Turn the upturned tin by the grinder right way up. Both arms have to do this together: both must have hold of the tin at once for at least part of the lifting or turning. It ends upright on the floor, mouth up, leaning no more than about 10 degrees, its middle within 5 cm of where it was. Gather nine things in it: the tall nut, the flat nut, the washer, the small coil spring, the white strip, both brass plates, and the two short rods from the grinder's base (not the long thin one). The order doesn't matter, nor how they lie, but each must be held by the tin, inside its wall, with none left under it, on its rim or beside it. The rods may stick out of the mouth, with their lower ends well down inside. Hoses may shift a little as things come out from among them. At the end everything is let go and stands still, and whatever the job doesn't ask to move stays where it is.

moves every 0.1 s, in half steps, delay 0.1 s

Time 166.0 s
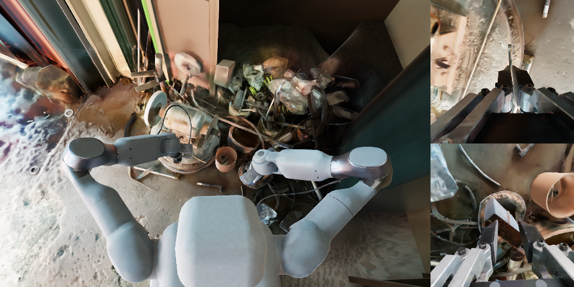C566 R547805348497599512433489574027e619678312 L460815372506598517497517401004e396682322

L565488508503480488497
L571490509502478485497
L570492511502480485497e521510515
L564494514504480486497e527506518
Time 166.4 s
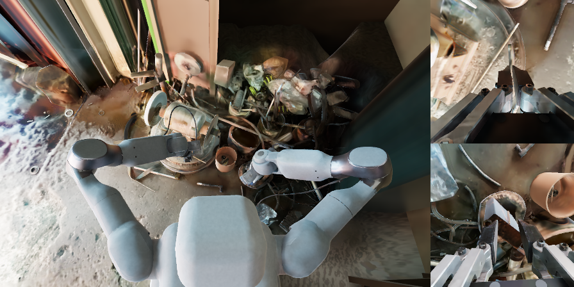C566 R547805348497599512433489574027e619678312 L474813373513597520515518403004e397687324

L564494521505480487497
L562496517504480486497
L566500518502480485497
L569502521502478485497e535516520
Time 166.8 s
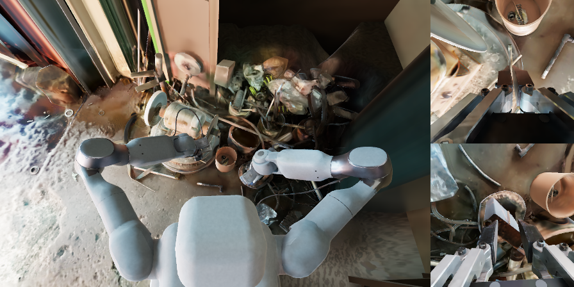C566 R547805348497599512433489574027e619678312 L488812377520595525531518407004e401691326

L564502521502480485497e540506523
L558502524503480488497
L557506529503476488497
L566506522504480486497
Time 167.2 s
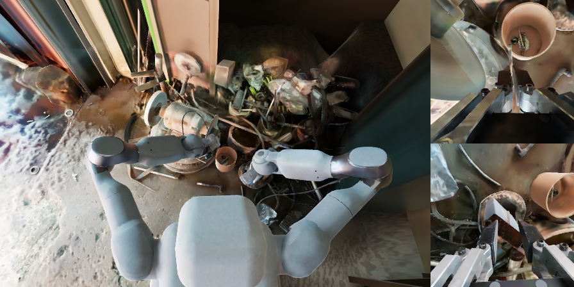C566 R547805348497599512433489574027e619678312 L501812382525592530548516414004e408696330

L565512524503480483497e543518518
L564518526503478483497e549518519
L549518526504480489497
L542534522502482489497
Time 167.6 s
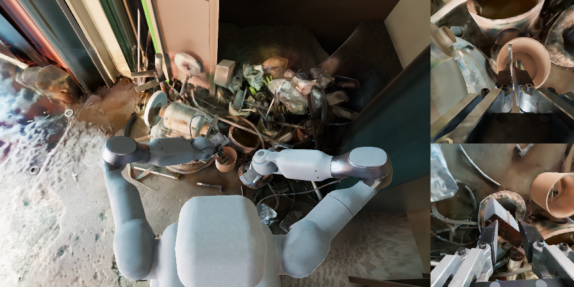C566 R547805348497599512433489574027e619678312 L514815387530588537562511422004e416702333

L542550520502482489497
L530546515501486491497
L517554507500492496497
L507564511502494497497
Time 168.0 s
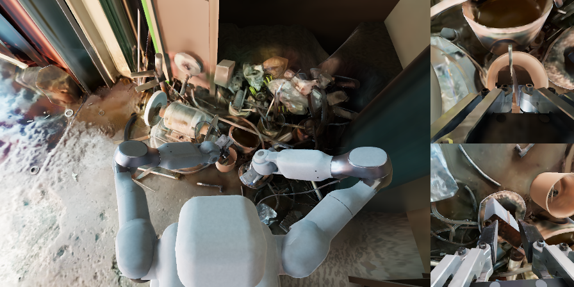C566 R547805348497599512433489574027e619678312 L522823390532585541570507429004e423712333

L505576503
L496548502
L495544504e508540486
L499550506e511548481
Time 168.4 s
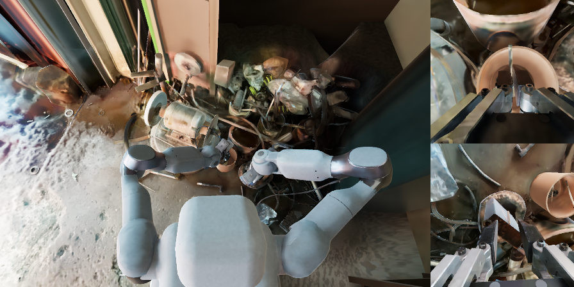C566 R547805348497599512433489574027e619678312 L523835391533584542572507431004e427720331

L498560496
L499546502
L499526506
L496524502
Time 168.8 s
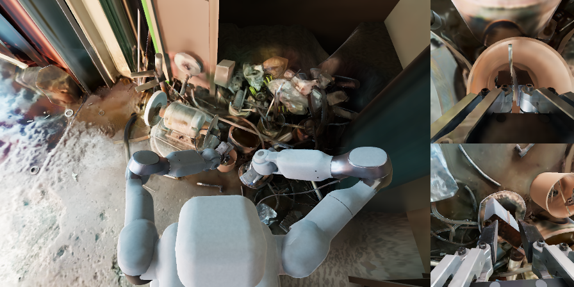C566 R547805348497599512433489574027e619678312 L523844391533585542572507431004e430727328

L499522502e503526488
L498522499e502528485
L498520499
L495516504
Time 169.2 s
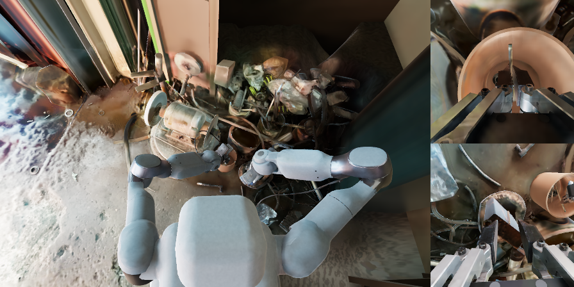C566 R547805348497599512433489574027e619678312 L523849390533585542572507431004e431731327

L501514503
L502514501
L499514502
L497510501500500500514e498514492
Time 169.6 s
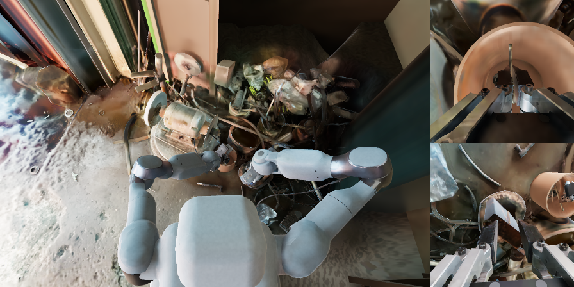C566 R547805348497599512433489574027e619678312 L523851391533585542572507431004e432733326

L497504501500500500509e495512493
L496500500498498499506
L496498502
hold
